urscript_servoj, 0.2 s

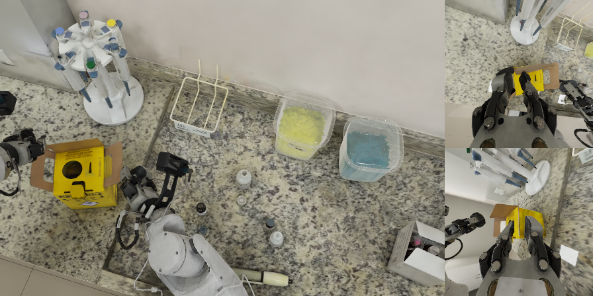R joints -50 -101 36 -90 -15 46 14, 448 257 173, 63 71 -30, 19 -52 -83, 21. L joints 93 -13 -121 -115 6 35 -71, 439 446 239, 64 2 -77, 24 -95 17, 11. Camera 173 -39 1146, 37 11 -92, 28 -96 0
servoj([-0.8643, -1.7627, 0.6293, -1.5733, -0.2610, 0.7970, 0.2443]) # right
rq_move(210) # right
servoj([1.6260, -0.2335, -2.1128, -2.0118, 0.0964, 0.6050, -1.2478]) # left
rq_move(231) # left

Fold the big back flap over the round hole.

rq_move(209) # right
servoj([1.6263, -0.2340, -2.1093, -2.0149, 0.0920, 0.6024, -1.2488]) # left
rq_move(234) # left
